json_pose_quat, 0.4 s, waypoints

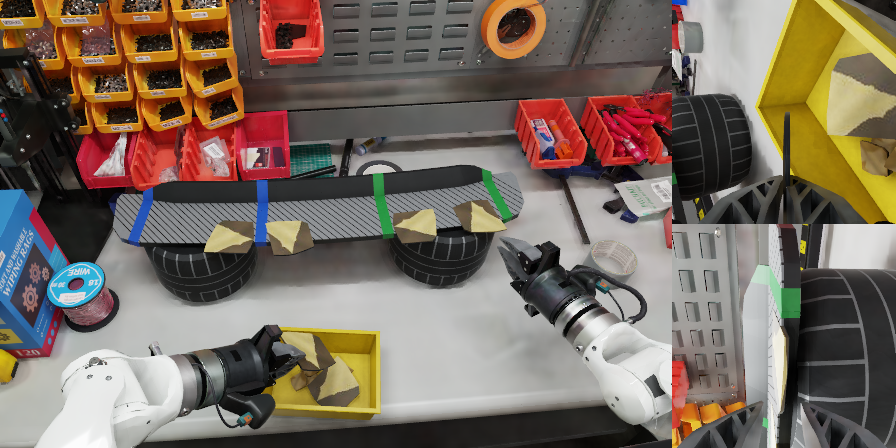R 496 -130 159, 95 27 -14, -13 -4 -99, 19. L 376 225 120, 36 -74 -57, -24 51 -82, 0. Camera -2 226 849, 65 -10 -76, -15 -99 0
{"right": {"position": [0.496, -0.130, 0.159], "rotation": [0.525, -0.603, 0.453, -0.395], "gripper": 0.019}, "left": {"position": [0.376, 0.225, 0.120], "rotation": [0.108, -0.196, 0.863, -0.452], "gripper": 0.000}}

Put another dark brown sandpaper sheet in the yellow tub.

{"right": {"position": [0.497, -0.131, 0.160], "rotation": [0.525, -0.601, 0.455, -0.395], "gripper": 0.018}, "left": {"position": [0.368, 0.217, 0.084], "rotation": [0.095, -0.184, 0.872, -0.444]}}
